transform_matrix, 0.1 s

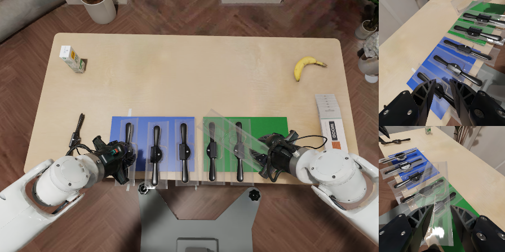R 455 -149 158, 40 46 -79, 81 -58 8, 33. L 418 237 133, 43 -31 -84, -77 -62 -17, 27. Camera 293 32 854, 29 3 -96, 7 -100 -1
right matrix: 0.421 0.814 0.400 0.455 0.676 -0.576 0.460 -0.149 0.605 0.077 -0.793 0.158; gripper: 0.033
left matrix: 0.469 -0.770 0.433 0.418 -0.722 -0.616 -0.314 0.237 0.509 -0.165 -0.845 0.133; gripper: 0.027

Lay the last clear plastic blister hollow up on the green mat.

right matrix: 0.514 0.706 0.487 0.442 0.576 -0.705 0.414 -0.167 0.635 0.068 -0.769 0.146; gripper: 0.029
left matrix: 0.534 -0.714 0.452 0.417 -0.669 -0.684 -0.290 0.266 0.517 -0.148 -0.843 0.124; gripper: 0.028
